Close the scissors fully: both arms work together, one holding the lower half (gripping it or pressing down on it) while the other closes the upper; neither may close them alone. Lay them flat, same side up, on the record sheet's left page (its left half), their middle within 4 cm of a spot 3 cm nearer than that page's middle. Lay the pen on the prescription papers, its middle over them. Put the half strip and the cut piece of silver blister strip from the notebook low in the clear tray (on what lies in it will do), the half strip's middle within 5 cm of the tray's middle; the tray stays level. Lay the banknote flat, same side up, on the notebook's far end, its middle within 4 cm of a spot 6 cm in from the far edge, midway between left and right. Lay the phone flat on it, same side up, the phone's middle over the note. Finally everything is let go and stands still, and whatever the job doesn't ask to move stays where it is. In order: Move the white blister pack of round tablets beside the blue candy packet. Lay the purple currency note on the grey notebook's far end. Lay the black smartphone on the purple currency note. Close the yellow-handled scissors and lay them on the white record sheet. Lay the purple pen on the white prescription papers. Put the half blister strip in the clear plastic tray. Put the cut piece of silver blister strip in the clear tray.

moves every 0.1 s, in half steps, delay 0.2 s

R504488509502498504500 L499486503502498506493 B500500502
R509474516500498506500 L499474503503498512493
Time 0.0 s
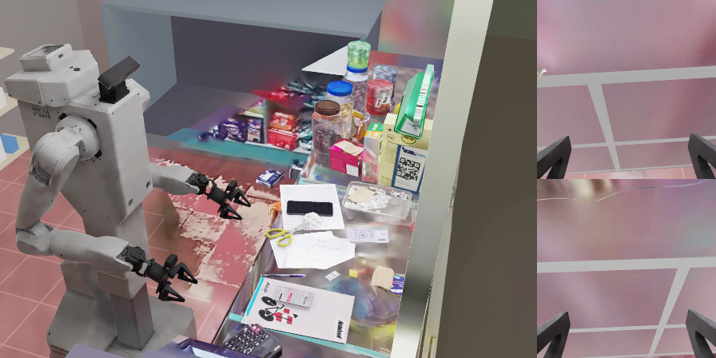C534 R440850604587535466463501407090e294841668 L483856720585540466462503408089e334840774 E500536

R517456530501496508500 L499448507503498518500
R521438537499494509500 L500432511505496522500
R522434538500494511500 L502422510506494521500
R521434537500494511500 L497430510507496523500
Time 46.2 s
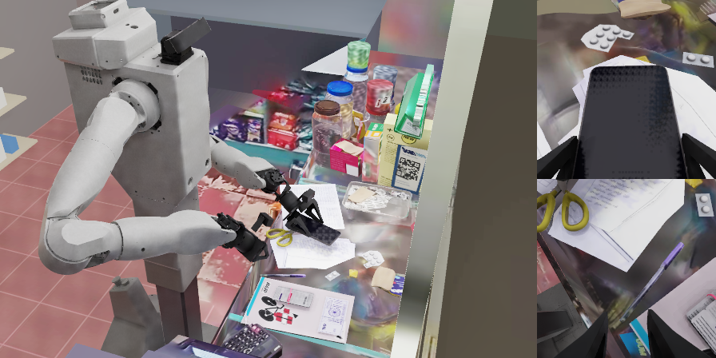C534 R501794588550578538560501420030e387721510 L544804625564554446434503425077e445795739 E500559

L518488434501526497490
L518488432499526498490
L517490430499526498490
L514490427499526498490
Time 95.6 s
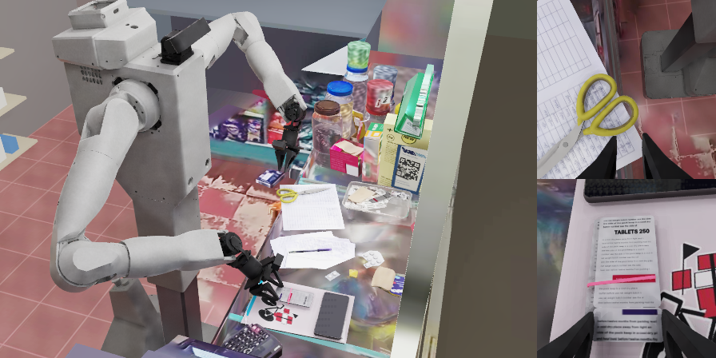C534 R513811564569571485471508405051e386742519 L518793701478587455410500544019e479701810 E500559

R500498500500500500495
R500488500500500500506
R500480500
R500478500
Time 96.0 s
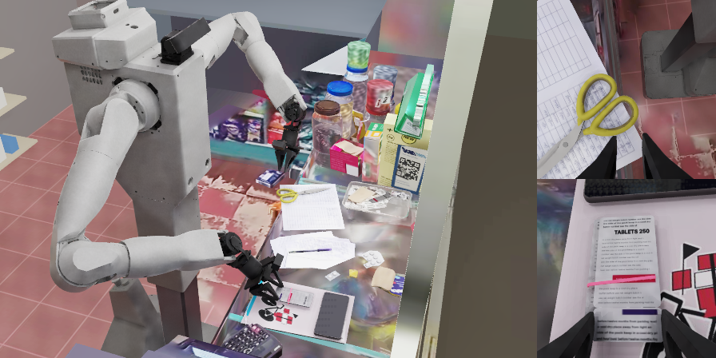C534 R513811564569571485471508405051e386742518 L518793701478587455410500544019e479701810 E500559

R501474497
R501482497
R499492498
hold
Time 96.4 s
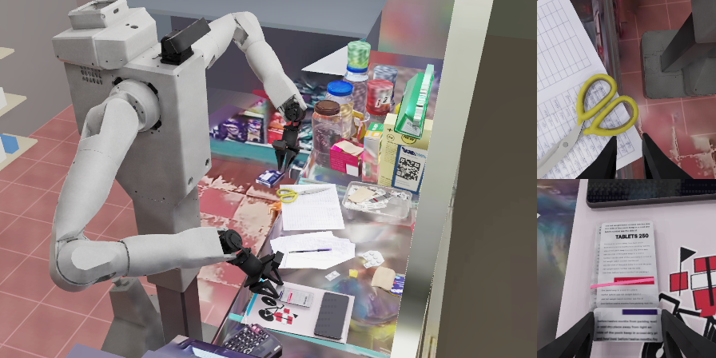C534 R513808564569571485471508405051e386741518 L518793701478587455410500544019e479701810 E500559

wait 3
R501482502
R504468505
R522464523502496499500
R538470541499490498500
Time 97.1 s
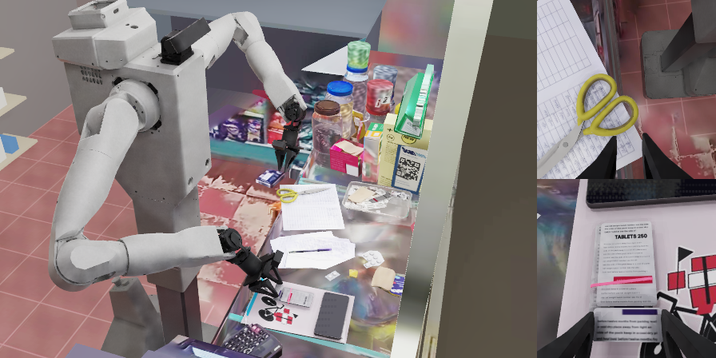C534 R513806564568572485471508405051e387741518 L518793701478587455410500544019e479701810 E500559

R547482557501488497500
R550488564501488497500
R547492563500488500500
R548492560500488500500e546546529
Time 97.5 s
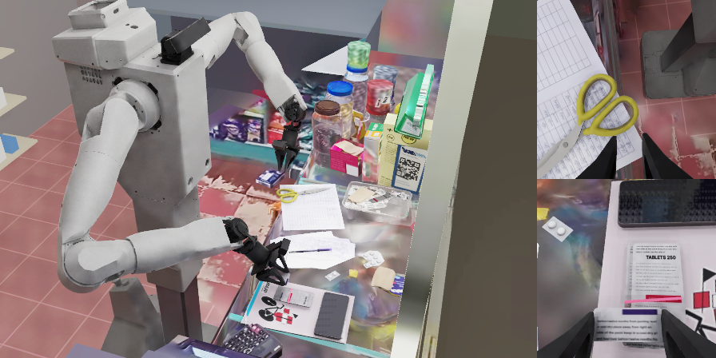C534 R520801574569571490478508403051e393745520 L518793701478587456410500545019e479701810 E500559

R550490560501488497500e545546531
R546492561501490497500
R543500563500488500500
R546496561500488500500
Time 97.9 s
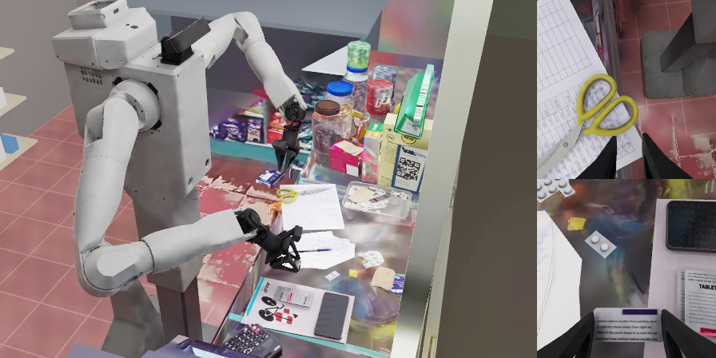C534 R529800585570572496485508401051e402753525 L518793701478587456410500545019e479701810 E500559

R552488559501490497500
R550488560501488497500
R546490561499488498500e549534541
R546492561499488498500e546536544
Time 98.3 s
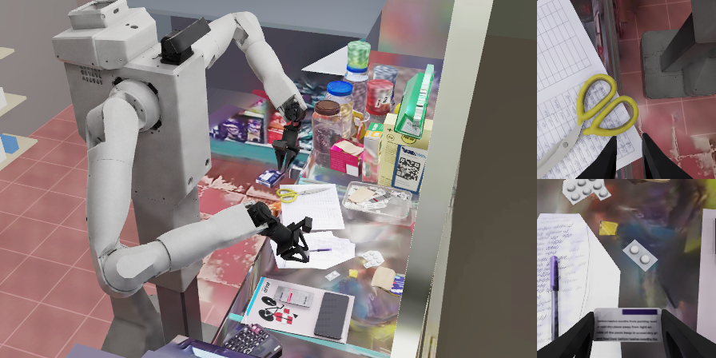C534 R537800596570572501493508401051e412759531 L518793701478587456410500545019e479701810 E500559

R546496565502488499500
R544500566502488499500
R546494561501488497500
R550490560501488497500
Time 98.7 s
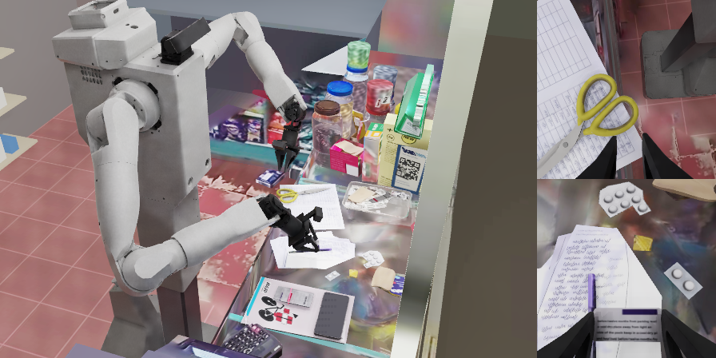C534 R544800606569572506500508400051e420764537 L518793701478587456410500545019e479701810 E500559

R549490558499490498500e553514541
R548494560499490498500e554514543
R546496565502488499500
R545498564500488500500
